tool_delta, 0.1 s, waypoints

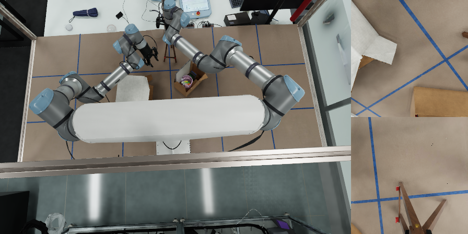R -52 1416 944, -2 99 -15, 8 15 98, 24. L -167 1394 726, 40 86 -31, 61 0 79, 60. Camera 1645, -1 98 22, 100 1 0

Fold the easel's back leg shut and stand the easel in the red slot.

R498466475488501503477 L491510494500500502499
